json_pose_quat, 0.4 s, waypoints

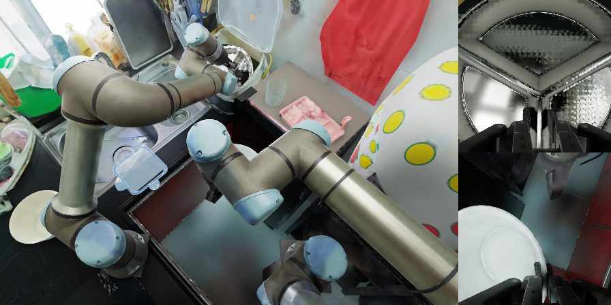R 161 -22 281, 11 -7 -99, -91 39 -13, 6. L 787 -12 136, 42 -38 -82, 59 80 -7, 23. Camera -107 -45 970, 48 2 -88, 6 -100 1
{"right": {"position": [0.161, -0.022, 0.281], "rotation": [0.028, -0.550, 0.832, -0.060], "gripper": 0.006}, "left": {"position": [0.787, -0.012, 0.136], "rotation": [0.272, 0.287, 0.910, -0.124], "gripper": 0.023}}

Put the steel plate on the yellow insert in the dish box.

{"right": {"gripper": 0.000}, "left": {"position": [0.794, -0.019, 0.110], "rotation": [0.166, 0.296, 0.938, -0.075], "gripper": 0.000}}
